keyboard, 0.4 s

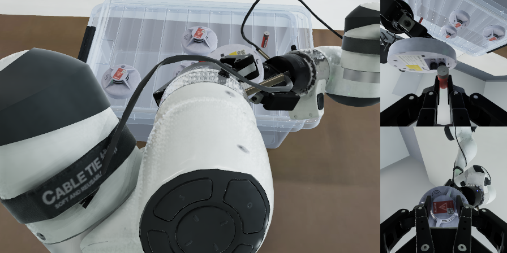R 62 457 333, -74 -45 -50, 60 -11 -79, 45. L 17 398 323, 3 60 80, -93 32 -20, 13. Camera 910, -1 87 50, 100 1 0

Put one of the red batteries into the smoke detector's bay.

R> x40 L> d3 f8 w1 x13
